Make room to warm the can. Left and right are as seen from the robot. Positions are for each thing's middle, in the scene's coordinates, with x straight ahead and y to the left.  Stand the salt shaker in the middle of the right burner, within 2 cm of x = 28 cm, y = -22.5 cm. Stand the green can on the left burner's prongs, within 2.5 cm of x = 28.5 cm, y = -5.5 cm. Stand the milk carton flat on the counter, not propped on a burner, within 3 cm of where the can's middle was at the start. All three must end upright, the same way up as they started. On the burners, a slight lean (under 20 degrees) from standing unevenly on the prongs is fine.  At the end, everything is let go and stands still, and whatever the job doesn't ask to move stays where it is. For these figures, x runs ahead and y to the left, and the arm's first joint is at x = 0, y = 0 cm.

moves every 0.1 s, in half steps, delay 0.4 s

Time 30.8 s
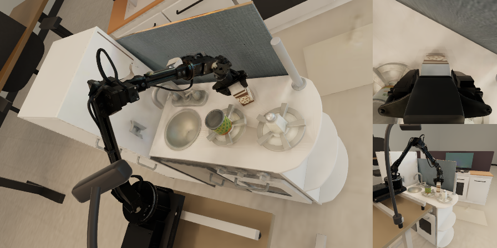C546 R435657371500599516401502486048

hold
R500470494500500500507
R501438490500500500507
R496418478
R491410466
R481430457
R482450455
R494472471
R504486487
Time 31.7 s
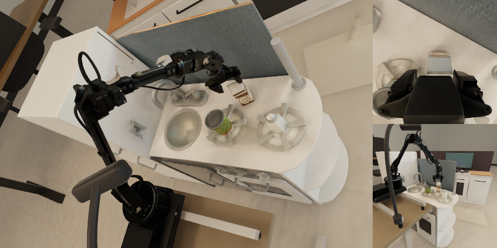C546 R433647369499599517401501485055

R507494492
R507494492
R506494493
R506496495
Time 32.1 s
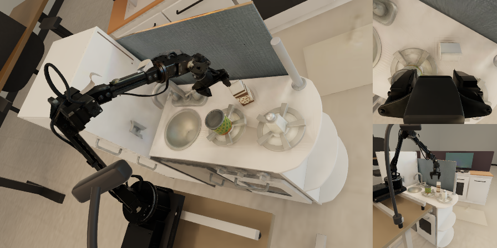C546 R429640363499598517401502486055

R503498497
hold
hold
hold
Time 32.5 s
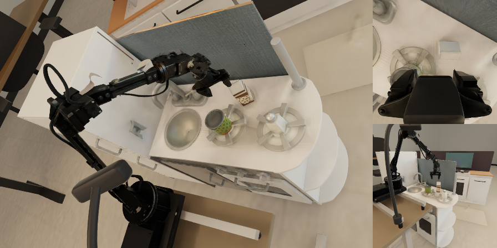C546 R430639362499599517401502486055

hold
hold
hold
hold
